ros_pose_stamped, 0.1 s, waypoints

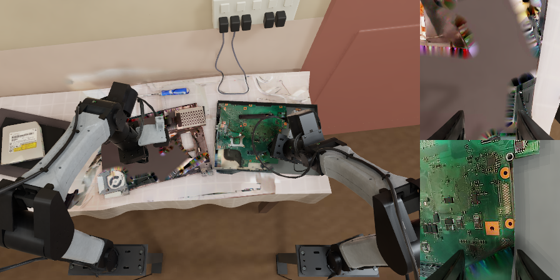R 314 -169 26, 35 30 -89, -13 -92 -36, 40. L 278 216 93, -4 -19 -98, -96 -28 9, 40. Camera 12 7 889, 36 3 -93, 0 -100 -3
right_pose: {position: {x: 0.3137, y: -0.1686, z: 0.0264}, orientation: {x: -0.967, y: 0.097, z: -0.164, w: 0.169}}
right_gripper: {position: 0.0398}
left_pose: {position: {x: 0.2779, y: 0.2163, z: 0.0931}, orientation: {x: 0.798, y: -0.595, z: 0.040, w: 0.087}}
left_gripper: {position: 0.0401}

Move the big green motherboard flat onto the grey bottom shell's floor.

right_pose: {position: {x: 0.3244, y: -0.1645, z: 0.0283}, orientation: {x: -0.965, y: 0.105, z: -0.173, w: 0.167}}
right_gripper: {position: 0.0392}
left_pose: {position: {x: 0.2468, y: 0.2584, z: 0.0927}, orientation: {x: 0.725, y: -0.685, z: 0.028, w: 0.068}}
left_gripper: {position: 0.0403}
